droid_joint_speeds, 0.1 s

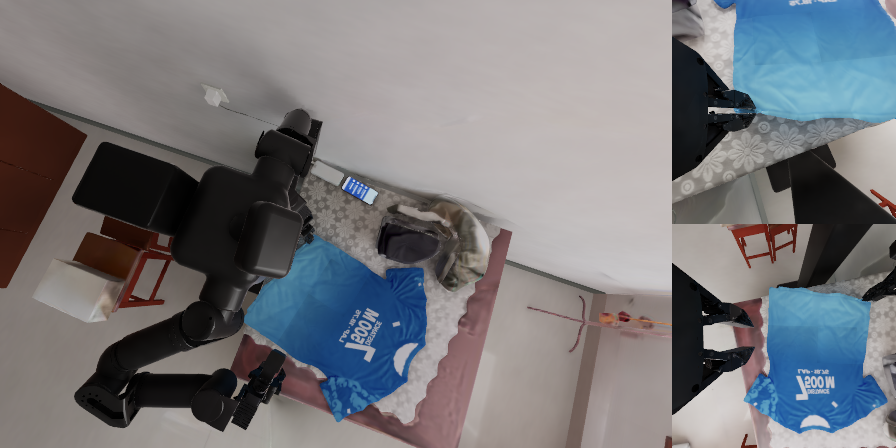R joints 72 -40 -56 -155 18 27 84, 151 -383 303, 3 9 -100, 99 -16 2, 38. L joints 9 47 -80 -131 -71 59 -53, 71 88 63, 14 -17 -98, -92 35 -19, 8. Camera 241 -42 1406, -6 17 -98, 94 34 1

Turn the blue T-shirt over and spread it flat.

[0.02, -0.01, -0.01, 0.00, -0.02, 0.01, -0.02, 0.62, 0.08, -0.01, 0.01, 0.11, 0.06, 0.00, 0.30, 1.00]
